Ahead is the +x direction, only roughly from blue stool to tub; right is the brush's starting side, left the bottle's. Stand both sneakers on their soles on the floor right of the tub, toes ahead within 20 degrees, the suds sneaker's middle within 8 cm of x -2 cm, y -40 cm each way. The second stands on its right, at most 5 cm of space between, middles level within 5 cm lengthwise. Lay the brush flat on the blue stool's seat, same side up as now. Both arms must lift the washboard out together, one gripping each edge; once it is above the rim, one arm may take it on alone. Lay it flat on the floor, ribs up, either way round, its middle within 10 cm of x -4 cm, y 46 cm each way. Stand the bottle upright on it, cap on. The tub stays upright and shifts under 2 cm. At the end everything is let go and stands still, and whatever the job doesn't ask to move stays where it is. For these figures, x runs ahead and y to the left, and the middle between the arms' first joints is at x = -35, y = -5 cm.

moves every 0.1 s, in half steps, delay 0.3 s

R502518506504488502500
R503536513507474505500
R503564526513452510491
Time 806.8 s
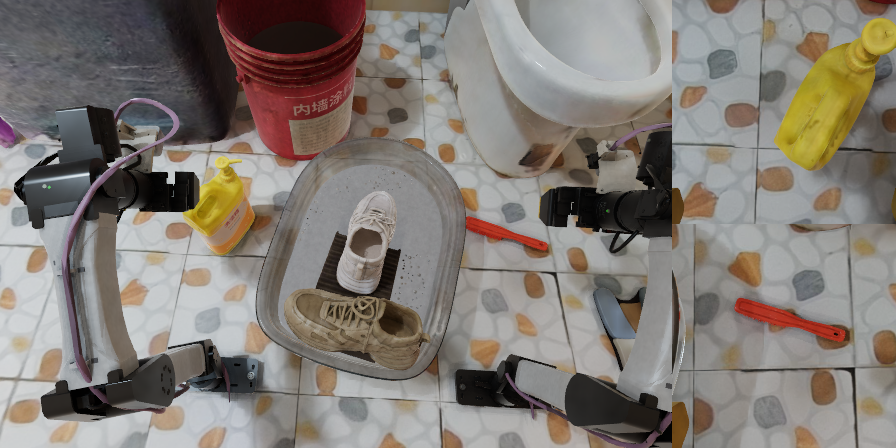C565 R606652331504588547600499494094 L426651341500587549600501498095

R501574541525432511491
R498580554531418513490
R494578562540408514494
R494580568543404514491
R491586565544402515494
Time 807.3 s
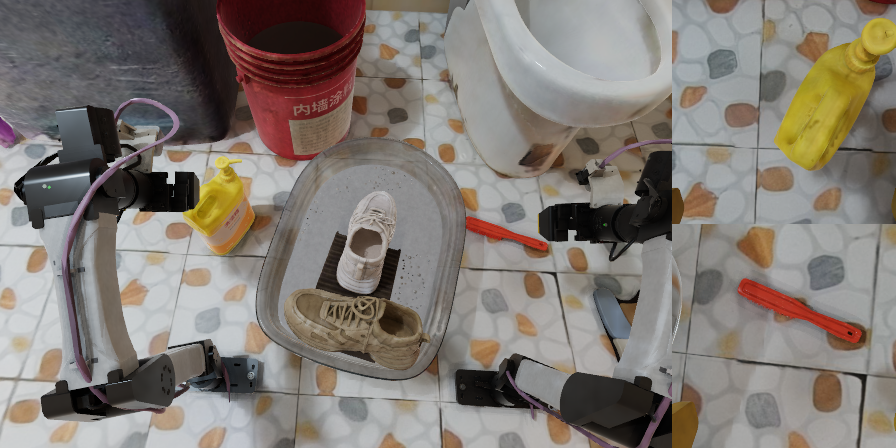C565 R609668331487588545599507515083 L426651341500587549600501498095

R490586560543402517491
R491584555544402518494
R491580549544406518491
R493572545544412518494
R491548533540428516495
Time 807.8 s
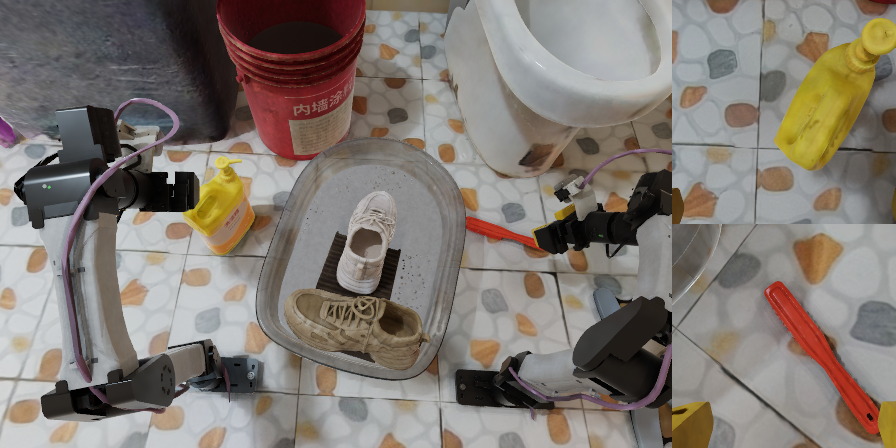C565 R611691341452578539575513565069 L426651341500587549600501498095

R488530520531442516500
R484502506522464513500
R483486498513480513500
R481480493506492513500
R483482496502496514500
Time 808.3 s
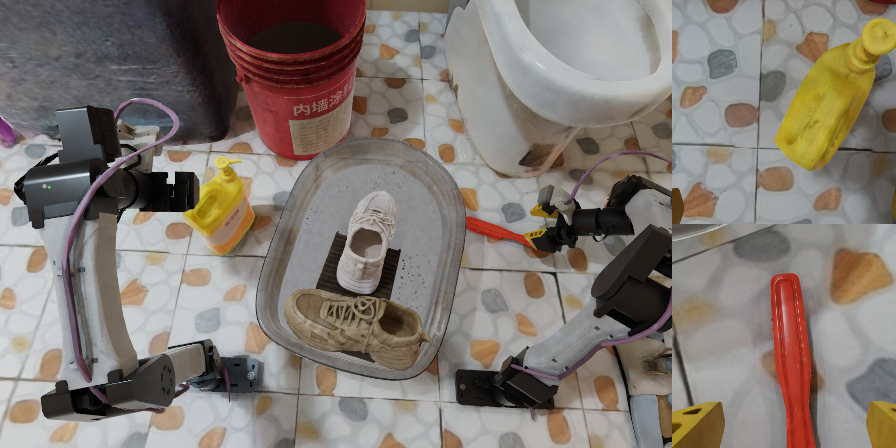C565 R613706349434570528539501592062 L426651341500587549600501498095

R483482496499498514500
R486484496499500514500
R486488496497502513500
R491494495496502511500
R495498497497502505500
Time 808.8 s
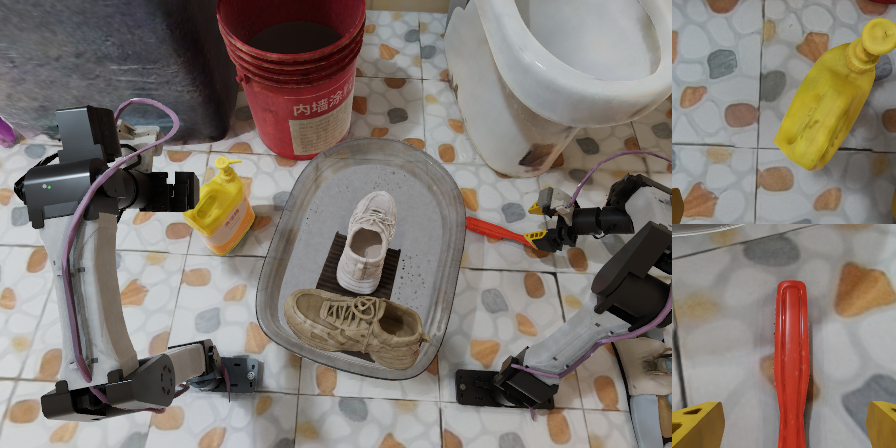C565 R611704349431567527535498594062 L426651341500587549600501498095

hold
hold
hold
R491526508
R479550515
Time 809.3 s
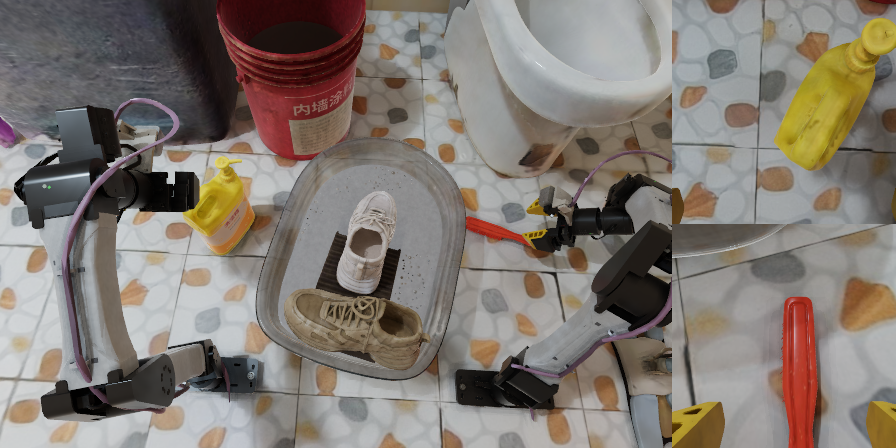C565 R610704348428564527535501594062 L426651341500587549600501498095

R465580521
R456598529
R462590532503500497495
R476576533506502495495
R486562530509504495500
R485556526509502495500
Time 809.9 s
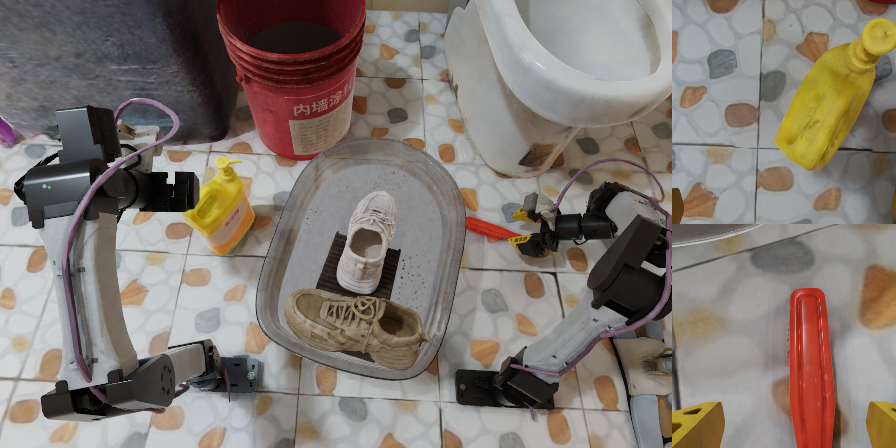C565 R604716349427564524535505594060 L426651341500587549600501498095

R488540520507502496500
R492524515506500498500
R496510511506500498460
R496506508503500497460
R495508507503500497461
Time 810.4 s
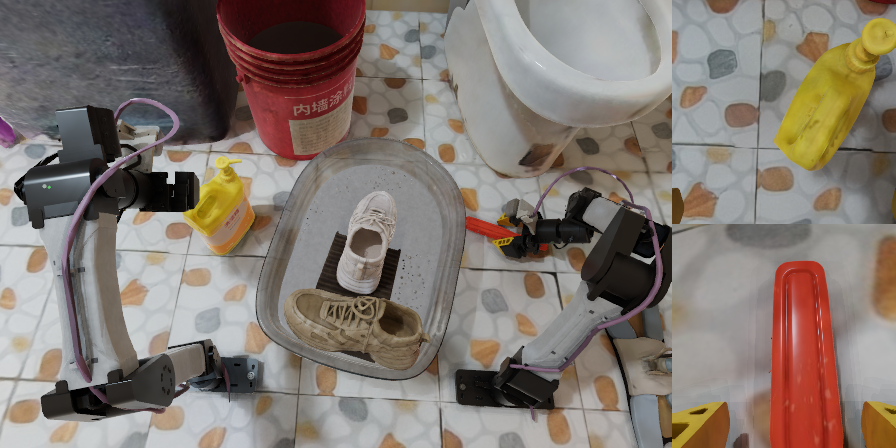C565 R602725352428564526537502593048 L426651341500587549600501498095

R495508507503500497474
R495508504503498497476
R496508501502498496476
R497508500500498497476
R499504498
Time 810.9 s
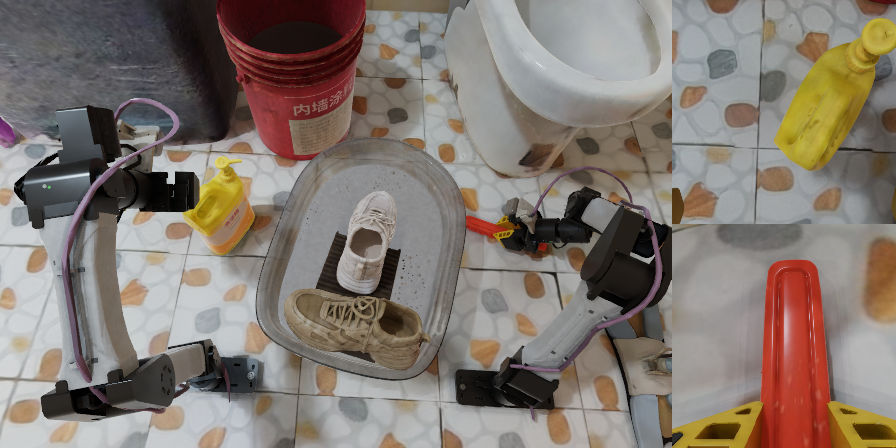C565 R601725353428564528537501593024 L426651341500587549600501498095

R499502498
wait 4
R502502496
R503502497
R503502497
R503502497
R503502497
R501472492
R500444484
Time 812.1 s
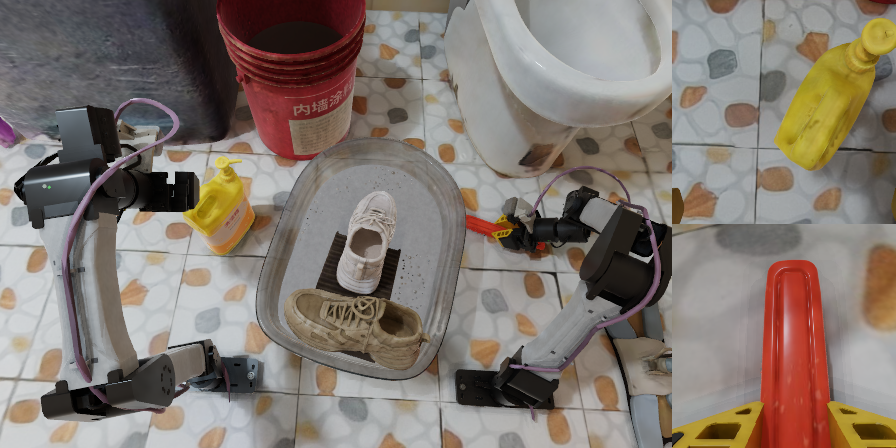C565 R601725354428563528537501593024 L426651341500587549600501498095

R491396474497510497490
R480352467499518498490
R467324460500532500490
R457318458497542503490
R448330453492548506490
R446338454488552507490
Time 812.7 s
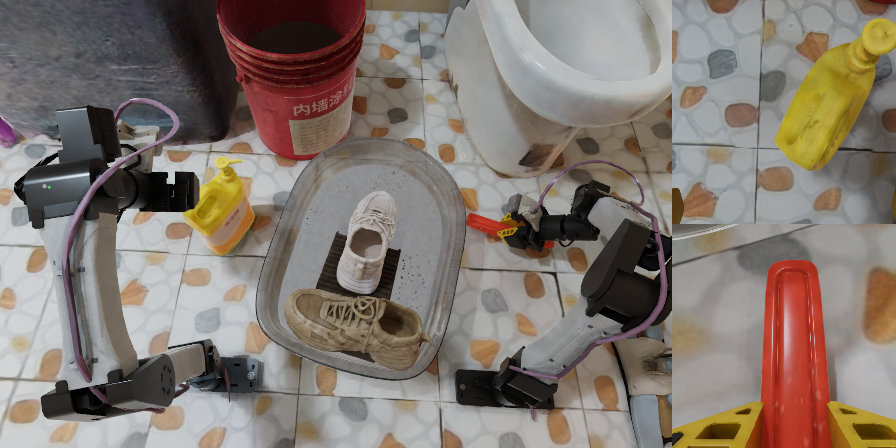C565 R599708350435568532541497591024 L426651341500587549600501498095

R435348450486548509490
R427356446488546510490
R413364445491536510490
R406366446492530509490
R393382443495520509490
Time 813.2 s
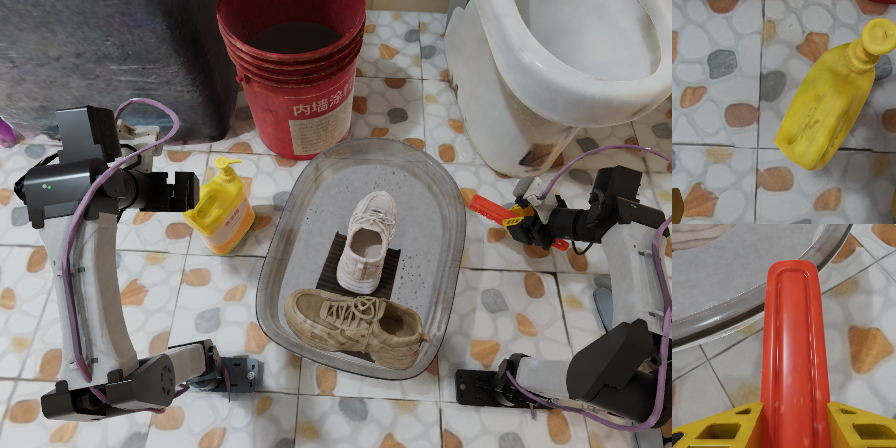C565 R586678339447571545562496578024 L426651341500587549600501498095

R386398441496512511490
R383414431496504511490
R385420427499498511490
R391426416502490512490
R396430407503484510490
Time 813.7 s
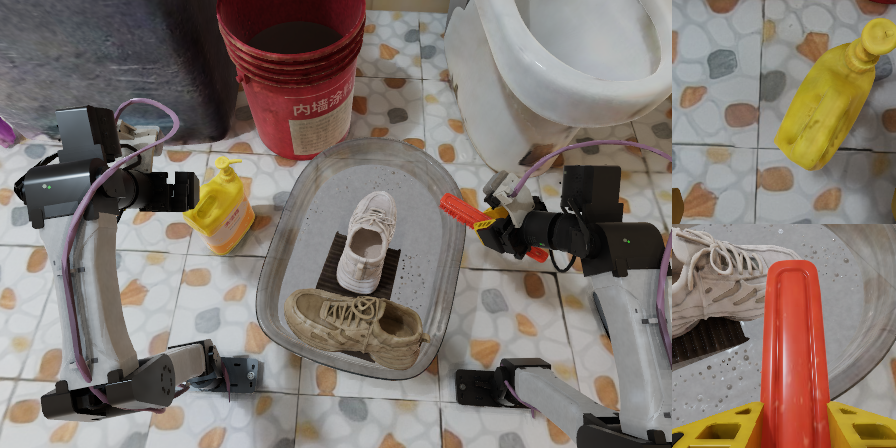C565 R558657324446573543562499578024 L426651341500587549600501498095

R406434396505476512490
R411438390506472513490
R419444380506466513490
R422448375504464515490
R425448372504460517490
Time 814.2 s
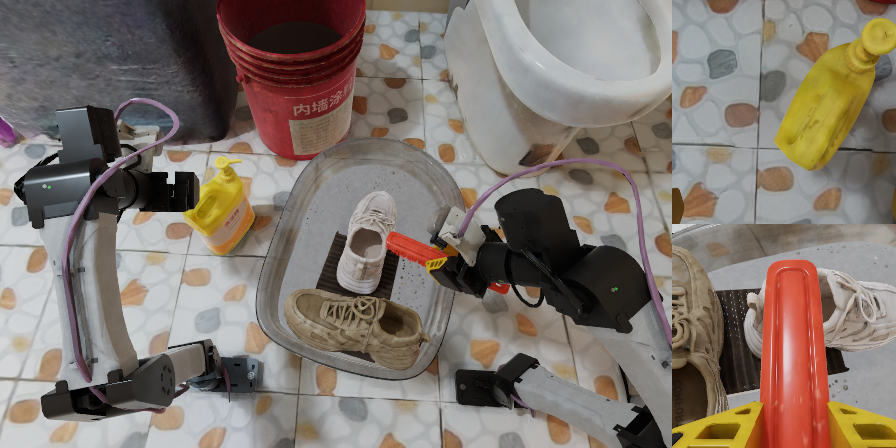C565 R537650304438573529543500590024 L426651341500587549600501498095

R425450372503460519490
R422450372503458519490
R417450372501458520490
R414448369499460524490
R417444366498460525490
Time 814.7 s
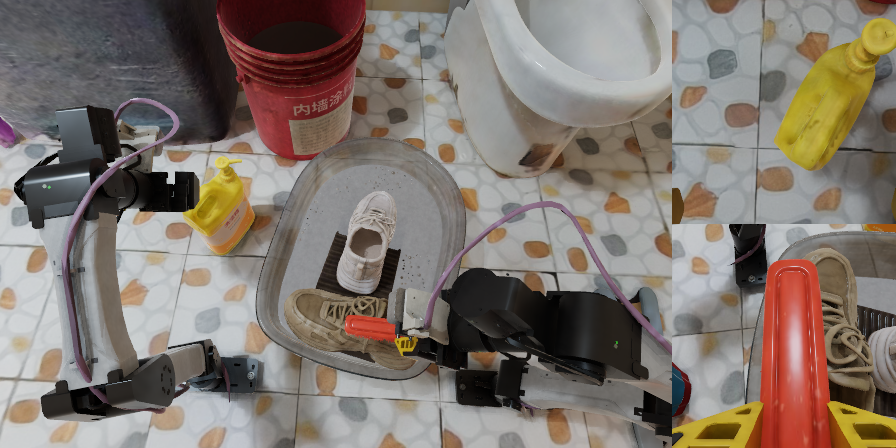C565 R521648270433574503504500600024 L426651341500587549600501498095

R419442359495460528490
R421440355492460528490
R429442349491462526490
R435442344489464525490
R444444339486466524490
